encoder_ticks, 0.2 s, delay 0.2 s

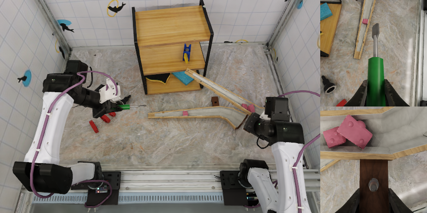R joints -6 40 47 -68 -4 26, 171 -315 171, 48 0 -88, -46 -85 -25, 30. L joints -5 71 78 -83 40 70, 208 179 265, 13 -66 -74, -98 -19 -1, 18. Camera -179 5 951, 49 3 -87, 0 -100 -4
1980,2509,2585,1272,2006,2341,30,1990,2860,2933,1101,2506,2849,18

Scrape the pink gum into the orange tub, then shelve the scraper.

1840,2526,2597,1250,1833,2215,16,1990,2860,2933,1101,2506,2849,4
